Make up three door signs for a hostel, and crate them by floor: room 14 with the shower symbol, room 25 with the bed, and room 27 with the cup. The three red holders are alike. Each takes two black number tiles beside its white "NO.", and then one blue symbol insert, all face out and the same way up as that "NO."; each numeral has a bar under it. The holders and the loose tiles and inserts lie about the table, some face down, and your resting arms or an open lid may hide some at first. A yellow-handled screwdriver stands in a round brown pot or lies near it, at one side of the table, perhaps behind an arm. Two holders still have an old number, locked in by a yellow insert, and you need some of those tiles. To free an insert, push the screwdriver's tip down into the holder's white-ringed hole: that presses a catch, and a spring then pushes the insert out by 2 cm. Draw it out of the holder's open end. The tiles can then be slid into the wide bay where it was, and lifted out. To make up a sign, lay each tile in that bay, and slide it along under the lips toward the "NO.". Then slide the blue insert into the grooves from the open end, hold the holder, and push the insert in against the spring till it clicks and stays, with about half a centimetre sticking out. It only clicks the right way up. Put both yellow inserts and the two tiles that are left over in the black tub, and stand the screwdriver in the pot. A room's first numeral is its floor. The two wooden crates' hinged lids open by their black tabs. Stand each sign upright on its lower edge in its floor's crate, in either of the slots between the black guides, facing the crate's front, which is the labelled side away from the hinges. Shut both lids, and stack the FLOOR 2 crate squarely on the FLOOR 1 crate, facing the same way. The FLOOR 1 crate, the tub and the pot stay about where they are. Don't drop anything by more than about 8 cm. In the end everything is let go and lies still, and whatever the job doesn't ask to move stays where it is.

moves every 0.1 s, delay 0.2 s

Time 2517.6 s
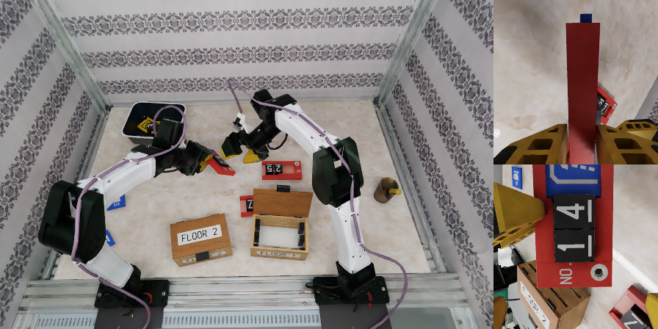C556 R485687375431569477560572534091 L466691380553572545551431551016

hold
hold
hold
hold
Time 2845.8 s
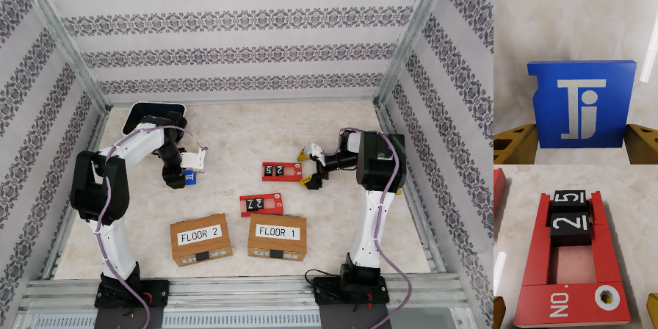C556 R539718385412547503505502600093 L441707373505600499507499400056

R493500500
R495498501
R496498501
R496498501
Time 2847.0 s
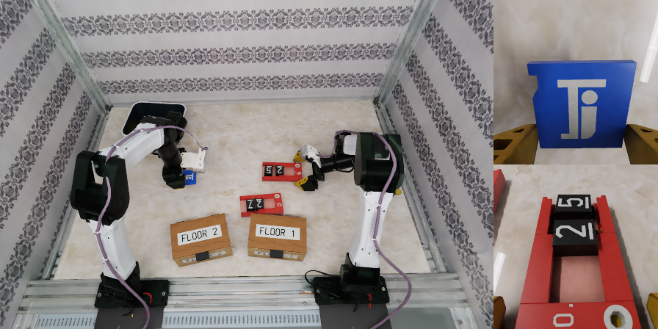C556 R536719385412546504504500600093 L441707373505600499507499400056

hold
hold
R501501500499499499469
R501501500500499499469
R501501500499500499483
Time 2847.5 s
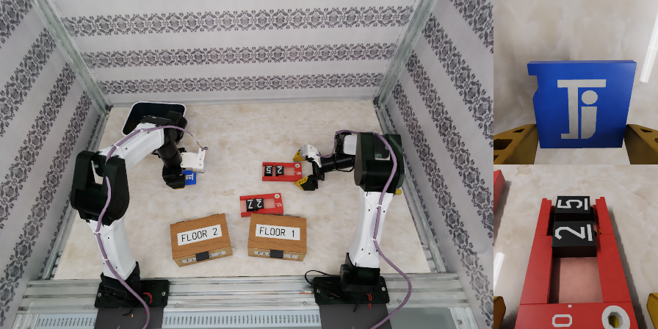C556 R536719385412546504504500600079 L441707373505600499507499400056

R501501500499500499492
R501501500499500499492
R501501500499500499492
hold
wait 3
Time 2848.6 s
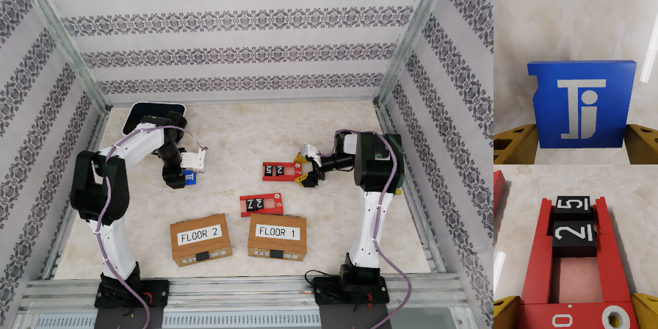C556 R536718385412548503504502600070 L441707373505600499507499400056

R474463505502500502490
R464470505503500504490
R460479506504501505490
R456485507505501505490
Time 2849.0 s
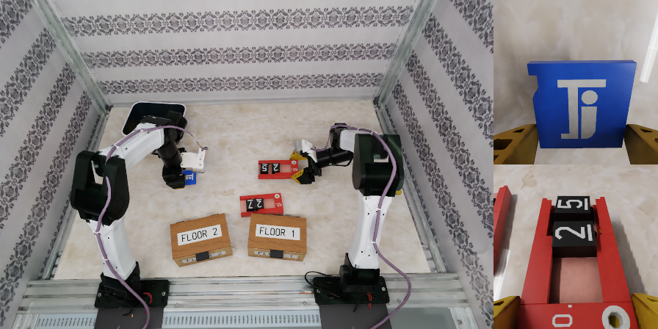C556 R530711384414551501503503600070 L441707373505600499507499400056

R453488502505500506490
R453488502505500506490
R454487501505499506490
R453485502506499506490
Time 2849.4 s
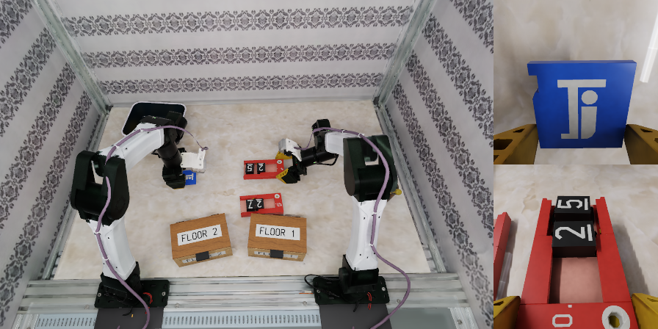C556 R518711383415552499501504600070 L441707373505600499507499400056

R452484501507498507490
R452484499507498507490
R454491498507497508490
R459497499508496508490
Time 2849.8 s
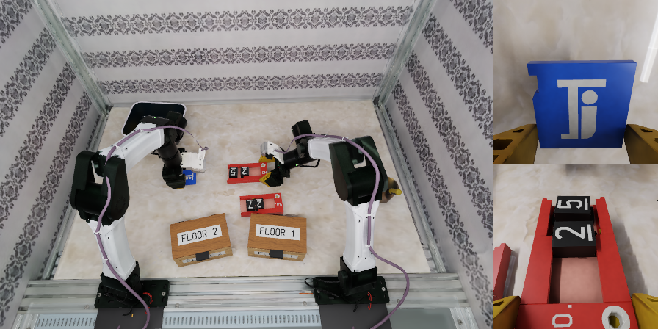C556 R504711380415553496498505600070 L441707373505600499507499400056

R465502499507496508490
R477509500505497506490 L505507502501500500500
R486516500503497505490 L509512503
R493522499501498504490 L511516504502500499500
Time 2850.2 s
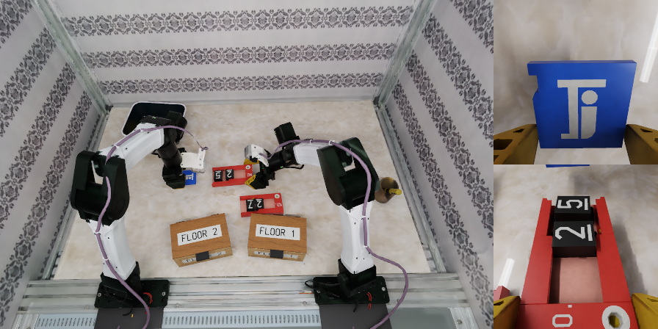C556 R492710378414551494494501600070 L441707373505600499507499400056

R495522499501498504490 L511518503
R495518499501498505490 L510519500
R495514499502498505490 L508519498
R495512499502498505490 L507519496
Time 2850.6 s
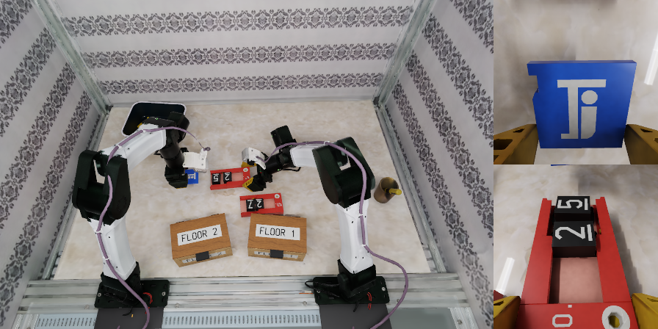C556 R491714378415552494494502600070 L442709375506600501507501400056

R495512498502498505490 L507519495498499501500
R495513498501498505490 L507518495
R495514498501498505490 L507518495498500501500
R495512498501498505490 L504516495
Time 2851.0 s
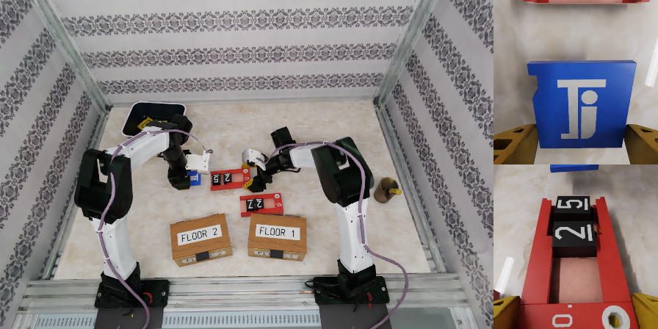C556 R491716378415552494494502600070 L444712375506600501507501400056

R495510498501498505490 L502513496
R495508499501498505490 L502511496
R495508499501498505490 L502511496
R495508499501498505490 L501511496
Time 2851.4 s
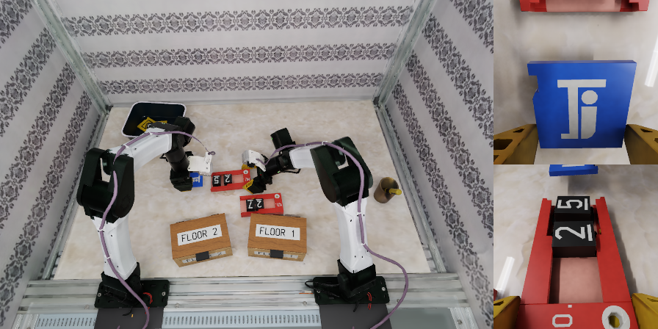C556 R491717377415552493494502600070 L445713375506600501506501400056

R496507498501498505490 L501511496
R497506497500498503490 L501509496
R498504497 L501505498
R499502498
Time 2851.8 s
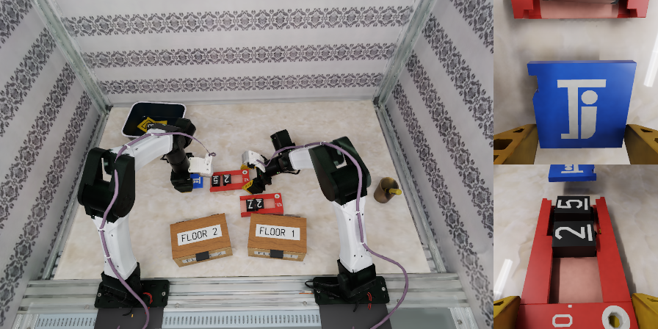C556 R490718378413549493492500600070 L445715374506600500507500400056

R500502499
R500502499
R500502499
hold
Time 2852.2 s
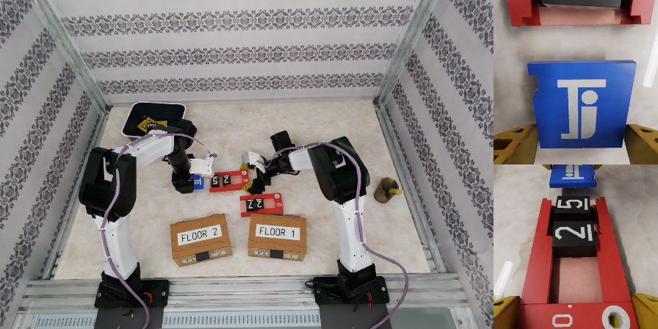C556 R490718377412547492491500600070 L446716374506600500507499400056

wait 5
L502501500
L505502500
L507503500
L508504501
L508504502
L508503504
L506501505
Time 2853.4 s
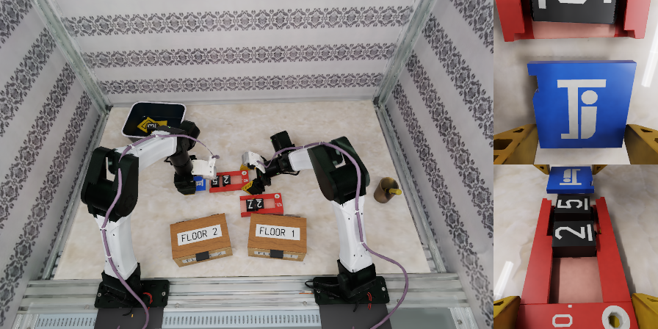C556 R490718377412547492491500600070 L448717373505600499506498400056

L504499505
L503498506
L502497506
L502497506
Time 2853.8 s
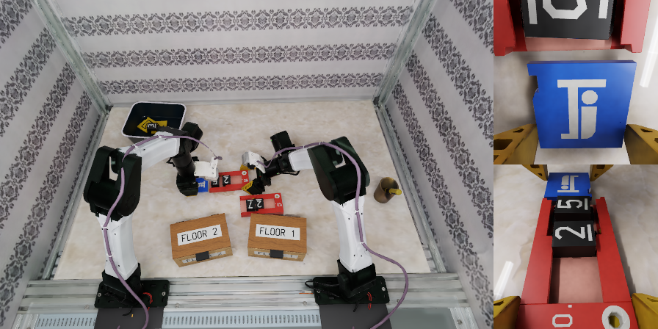C556 R490718377412547492491500600070 L449718372505600498507498400056

L502497506
L502497506
L502497506
L502497505
L501497505
L501498503
hold
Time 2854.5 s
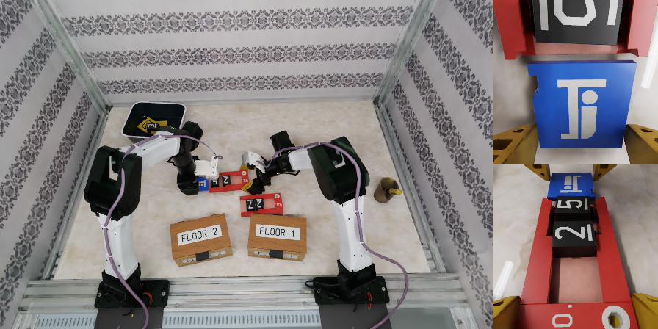C556 R490718377412547492491500600070 L449718373505600499507499400056

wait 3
L502500499
L504500499500499500500
L506500500
L506500500
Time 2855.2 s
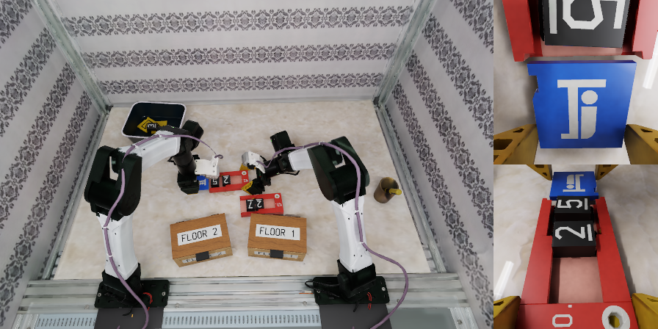C556 R490718377412547492491500600070 L450718374505600500507500400056

L504503501
L502505500
L502504500
L501502500
